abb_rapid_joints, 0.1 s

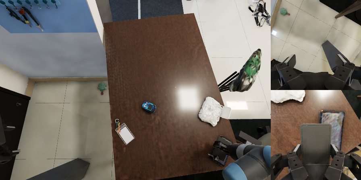R joints -222 -56 86 -119 -90 -31, 594 -600 93, 0 0 -100, -18 -98 0, 61. L joints -203 -116 117 -90 -91 18, 328 254 307, -2 -1 -100, -66 -75 2, 85. Camera 508 -160 846, 29 11 -95, 35 -94 0
T_ROB_R: MoveAbsJ [-221.8,-56.4,85.8,-119.3,-90.0,-31.3], vmax, fine, tool0;
T_ROB_R: g_MoveTo 61.4;
T_ROB_L: MoveAbsJ [-203.0,-116.4,116.6,-89.5,-90.6,18.0], vmax, fine, tool0;
T_ROB_L: g_MoveTo 84.9;

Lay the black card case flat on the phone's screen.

T_ROB_R: MoveAbsJ [-222.3,-54.8,83.8,-118.7,-90.1,-31.0], vmax, fine, tool0;
T_ROB_R: g_MoveTo 51.4;
